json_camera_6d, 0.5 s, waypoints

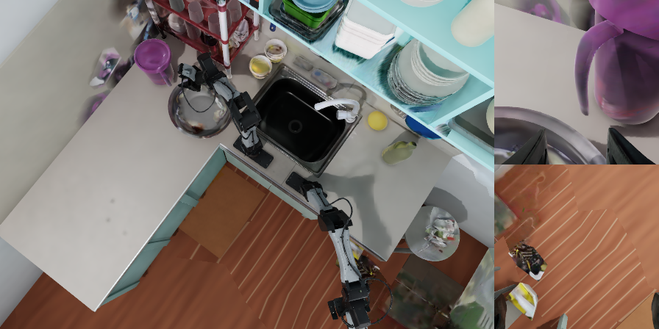R 394 580 1382, 11 62 78, -98 21 -3, 98. L -300 -381 1600, -89 3 45, 7 -98 20, 41. Camera 1656, 0 -18 -98
{"right": {"position": [0.394, 0.580, 1.382], "rotation": [0.186, 0.758, -0.625, -0.977, 0.212, -0.033], "gripper": 0.098}, "left": {"position": [-0.300, -0.381, 1.600], "rotation": [-0.447, -0.205, -0.871, 0.067, -0.978, 0.196], "gripper": 0.041}}

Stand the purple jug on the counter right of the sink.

{"right": {"position": [0.394, 0.580, 1.382], "rotation": [0.187, 0.758, -0.625, -0.976, 0.214, -0.034], "gripper": 0.098}, "left": {"position": [-0.383, -0.381, 1.642], "rotation": [-0.462, -0.185, -0.868, 0.024, -0.980, 0.196], "gripper": 0.040}}
